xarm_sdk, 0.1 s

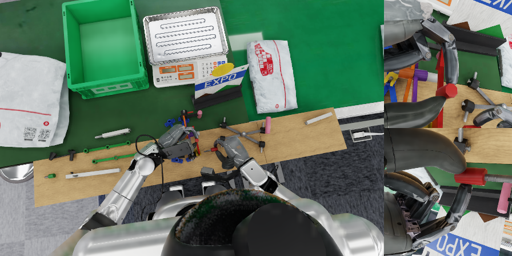R 261 -96 104, 27 24 -93, 95 6 30, 12, tips 62 144 96, 66 138 130, 26 100 80, 23 99 84, 8 124 87. L 295 -27 155, -19 -86 -47, -96 27 -11, 12, tips 37 -138 102, 22 -132 143, -11 -109 87, -17 -111 85, -26 -133 88. Camera 155 10 1008, 22 -3 -98, -13 -99 0
right.set_servo_cartesian([261.3, -96.4, 103.7, 162.3, -12.3, 97.7])
right.set_gripper_position(100)
right.move_thumb(62.5, 144.2, 95.9)
right.move_index(65.8, 138.4, 130.0)
right.move_middle(26.1, 100.4, 80.5)
right.move_ring(22.5, 98.8, 83.9)
right.move_little(8.4, 124.1, 87.4)
left.set_servo_cartesian([294.8, -26.8, 154.8, -166.5, -61.1, -117.7])
left.set_gripper_position(97)
left.move_thumb(36.8, -137.5, 101.7)
left.move_index(21.7, -131.9, 143.0)
left.move_middle(-11.1, -108.8, 86.7)
left.move_ring(-17.2, -111.3, 84.9)
left.move_little(-26.2, -132.7, 88.1)

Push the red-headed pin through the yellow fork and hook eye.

right.set_servo_cartesian([261.2, -96.3, 103.6, 162.3, -12.2, 97.8])
right.set_gripper_position(0)
right.move_thumb(62.5, 144.2, 96.0)
left.set_servo_cartesian([294.8, -26.8, 152.0, -166.0, -61.4, -118.2])
left.set_gripper_position(0)
left.move_thumb(36.9, -137.4, 102.0)
left.move_middle(-11.1, -108.8, 86.6)
